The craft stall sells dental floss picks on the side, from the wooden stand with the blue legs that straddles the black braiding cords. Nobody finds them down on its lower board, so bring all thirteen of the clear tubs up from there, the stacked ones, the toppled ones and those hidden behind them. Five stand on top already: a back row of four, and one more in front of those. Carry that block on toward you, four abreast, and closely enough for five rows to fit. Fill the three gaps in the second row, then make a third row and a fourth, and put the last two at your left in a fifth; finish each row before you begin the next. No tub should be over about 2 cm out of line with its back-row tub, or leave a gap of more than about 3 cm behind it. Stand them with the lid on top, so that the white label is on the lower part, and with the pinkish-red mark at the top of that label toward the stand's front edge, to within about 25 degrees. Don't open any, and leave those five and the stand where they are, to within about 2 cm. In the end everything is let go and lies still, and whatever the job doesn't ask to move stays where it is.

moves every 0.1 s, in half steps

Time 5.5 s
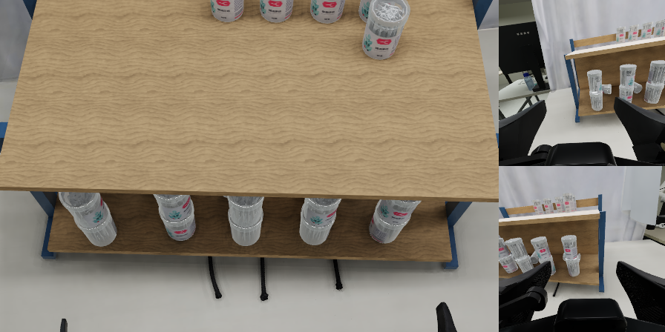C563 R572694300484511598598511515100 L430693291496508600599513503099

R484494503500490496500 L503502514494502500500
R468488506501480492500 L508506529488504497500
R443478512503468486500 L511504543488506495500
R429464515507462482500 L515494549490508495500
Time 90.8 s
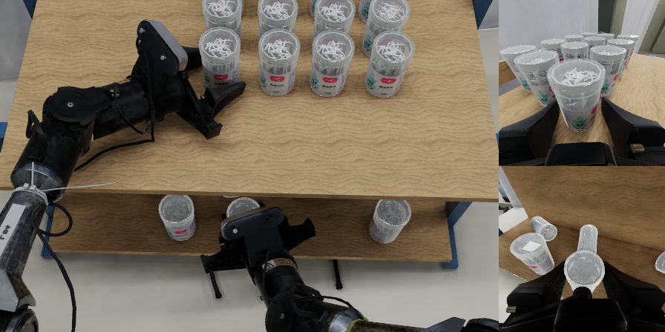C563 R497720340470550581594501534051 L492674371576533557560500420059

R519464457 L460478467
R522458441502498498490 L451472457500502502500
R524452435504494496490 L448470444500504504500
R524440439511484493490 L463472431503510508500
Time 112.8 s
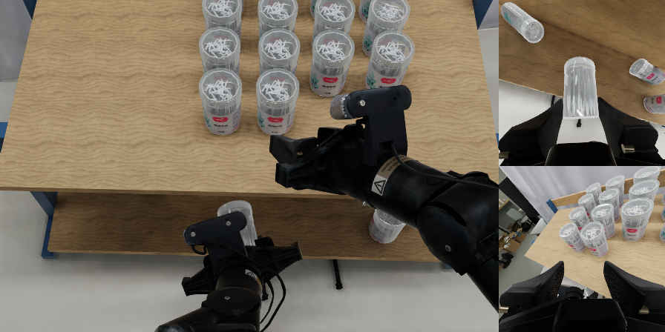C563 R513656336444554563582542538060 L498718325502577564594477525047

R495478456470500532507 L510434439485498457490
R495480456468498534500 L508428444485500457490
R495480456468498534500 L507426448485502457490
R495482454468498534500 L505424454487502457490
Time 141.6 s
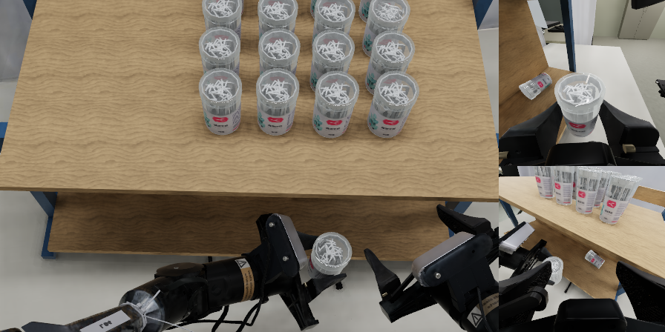C563 R547683318460545580586487550099 L528711318584540535539500408048

R496552504510498497500 L465430484496468506490
R493550510510498497500 L467430488494468506490
R493548518508498497500 L468430494492468505490
R493554522506498494500 L470430496492468505490
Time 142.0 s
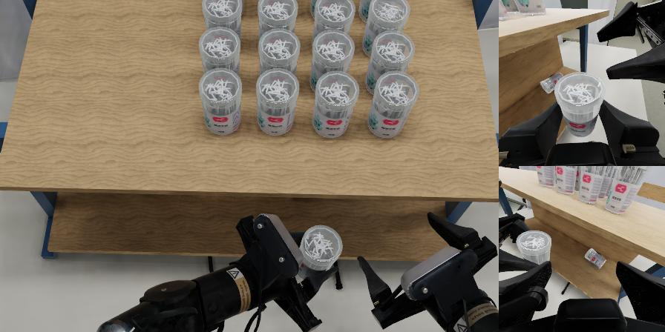C563 R546691319459541582585483550099 L523700317574545549555500417048

R492556526504496494500 L472424498494466504490
R492554528504494496500 L474418500496466504490
R494552530504492496500 L476418500500466502490
R496552530502492498500 L474420502498464500490
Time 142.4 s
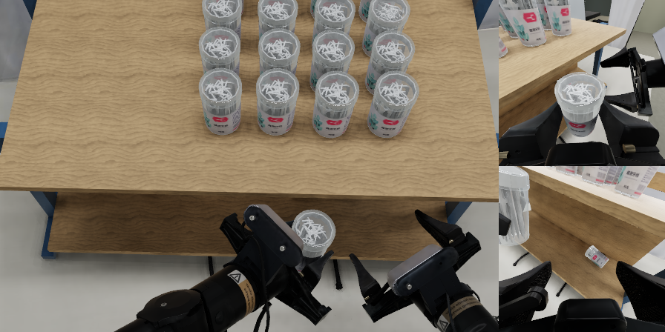C563 R545701324458541581583480552099 L519688317562549562571499430048

R496552532502490498500 L472420506502462498490
R498552534500490498500 L471418508506462500490
R500548534500488498500 L471420512508460499490
R502548536500488500500 L469420514510458499490
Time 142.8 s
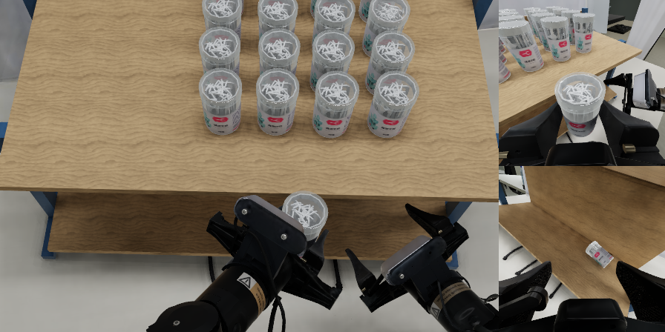C563 R545710330455542579579479557099 L516676318546548575585499448048

R501544540498486500500 L469428520512456497490
R501538544500486502500 L468436524512456497490
R503528550500484502500 L470452532514458497490
R504524554498484502500 L471462538514458499490
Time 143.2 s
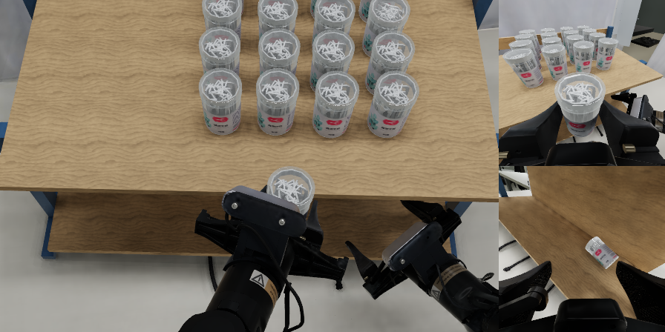C563 R546718337449543575575480563099 L511666322528543586595499470048

R508522565496482502500 L475472544516458499490
R510520567496482502500 L477480543514462499490
R510516557496486502500 L481486537514468499490
R511514547496488502500 L486488525510478501490
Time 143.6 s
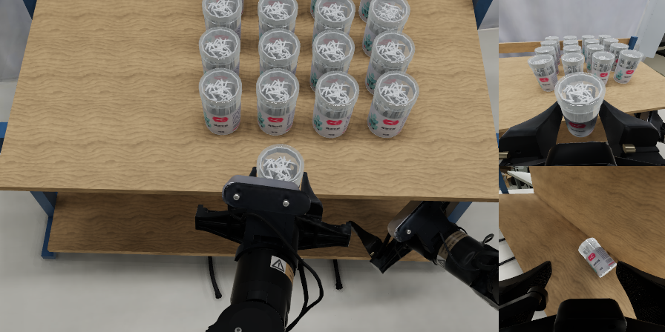C563 R547721346443544569570481569099 L509665327511538592599499488048

R511512541496490502500 L491488517510486501490
R512510535496492502500 L495488512508492501490
R510506527496494502500 L495488510508494503490
R509506521 L497488508506498502490
